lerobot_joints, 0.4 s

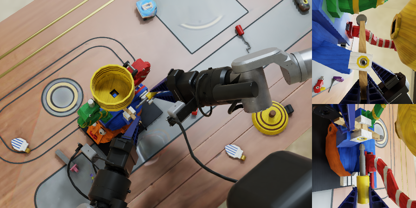R joints -74 -77 66 -125 -53 38 -109, 468 -77 131, 56 56 -61, 71 5 70, 16. L joints -34 60 -47 -112 7 -5 -58, 438 4 131, 56 -82 -8, 17 2 99, 10. Camera 142 183 1201, 26 -21 -94, -63 -78 0
{"right_j1.pos": -73.6, "right_j2.pos": -76.8, "right_j3.pos": 66.1, "right_j4.pos": -124.9, "right_j5.pos": -52.5, "right_j6.pos": 37.8, "right_j7.pos": -109.1, "right_grip.pos": 16, "left_j1.pos": -33.8, "left_j2.pos": 59.5, "left_j3.pos": -47.1, "left_j4.pos": -112.3, "left_j5.pos": 7.0, "left_j6.pos": -5.1, "left_j7.pos": -57.8, "left_grip.pos": 10}

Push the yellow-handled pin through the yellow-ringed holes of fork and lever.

{"right_j1.pos": -73.5, "right_j2.pos": -75.1, "right_j3.pos": 65.7, "right_j4.pos": -125.6, "right_j5.pos": -49.7, "right_j6.pos": 39.6, "right_j7.pos": -106.9, "right_grip.pos": 0, "left_j1.pos": -33.8, "left_j2.pos": 59.5, "left_j3.pos": -47.1, "left_j4.pos": -112.3, "left_j5.pos": 7.0, "left_j6.pos": -5.1, "left_j7.pos": -57.8, "left_grip.pos": 0}
